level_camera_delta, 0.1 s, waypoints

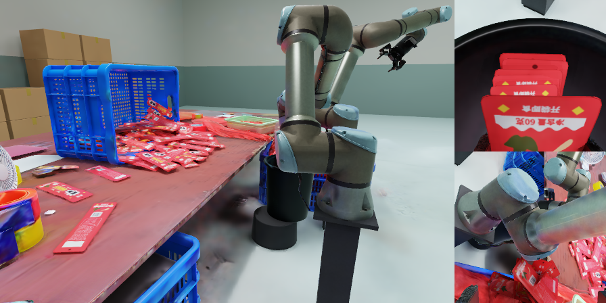R 862 -55 1545, -75 57 -33, -65 -72 24, 88. L 305 393 1203, 6 89 -45, -99 0 -14, 67. Camera 790, 0 28 96, 100 0 0

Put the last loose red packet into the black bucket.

R500500500500501500499 L510555490499499500462
